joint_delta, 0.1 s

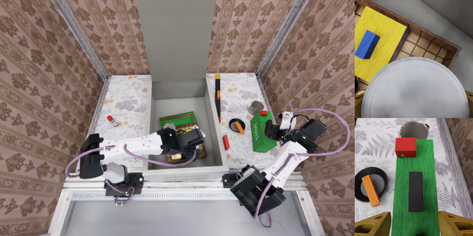R joints -53 53 47 -48 -30 -35, 214 -441 176, 70 -8 -71, -12 -99 -1, 44. L joints -76 90 72 -47 -11 -22, 137 -40 137, 29 -33 -90, -76 -66 0, 75. Camera -108 3 845, 50 3 -87, 0 -100 -3

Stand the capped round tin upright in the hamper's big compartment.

R500500500500500500499 L499504503554474496460
